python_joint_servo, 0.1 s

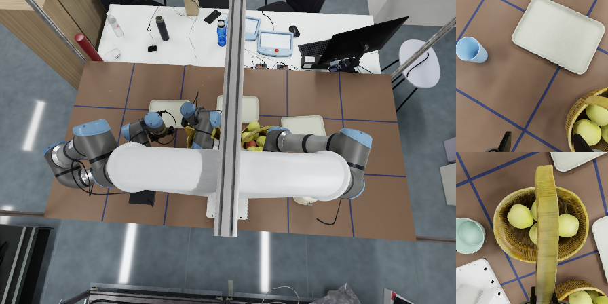R joints 20 -10 79 -131 102 3, 326 132 263, -6 -25 -97, 93 -36 4, 21. L joints -37 -87 -143 -78 -109 -91, 306 392 249, 7 7 -100, 46 -89 -3, 87. Camera -171 -12 1587, 29 2 -96, 5 -100 0
right.servo_j([0.355, -0.171, 1.374, -2.279, 1.788, 0.052])
right.gripper.move(0.021)
left.servo_j([-0.643, -1.513, -2.495, -1.364, -1.906, -1.586])
left.gripper.move(0.087)

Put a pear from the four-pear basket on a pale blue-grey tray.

right.gripper.move(0.000)
left.servo_j([-0.494, -1.505, -2.521, -1.395, -1.770, -1.985])
